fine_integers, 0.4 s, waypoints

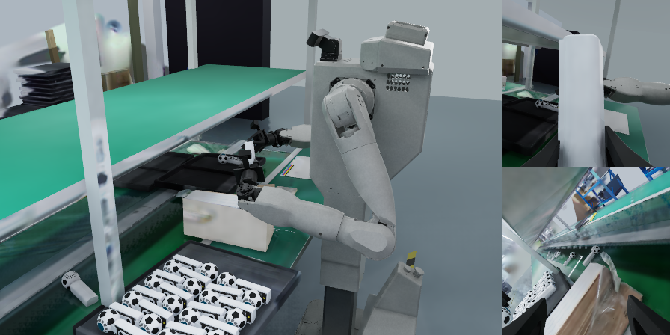R 500 -179 282, 52 85 3, 62 -35 -70, 60. L 331 182 335, 29 -92 25, -95 -26 16, 29. Camera -271 1679 903, 35 -87 -34, -93 -37 0
50013,-17947,28185,-16280,-1992,-10497,5976,33137,18234,33550,12514,-7721,14303,2900

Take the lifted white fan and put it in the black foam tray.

43587,-8508,32893,-13404,-1629,-10287,5860,37474,7635,34676,12077,-3774,11467,0
